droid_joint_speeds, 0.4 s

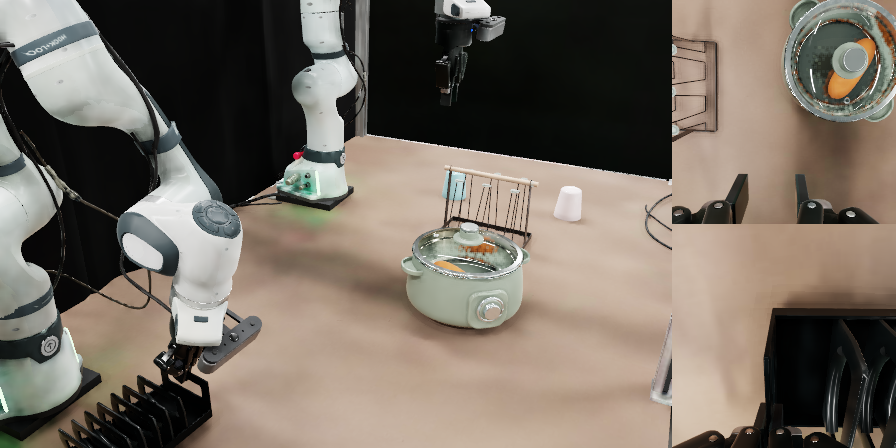R joints 18 -8 0 -165 13 138 12, 237 -424 73, -35 6 -94, -11 -99 -2, 4. L joints -4 -5 -28 -103 -2 99 -30, 459 251 429, 0 0 -100, -1 -100 0, 36. Camera 873 -1074 761, -42 80 -42, 89 46 0

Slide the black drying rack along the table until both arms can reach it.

[0.20, 0.16, 0.19, 0.19, 0.18, 0.01, 0.21, 1.00, 0.00, 0.00, 0.00, 0.00, 0.00, 0.00, 0.00, 0.59]
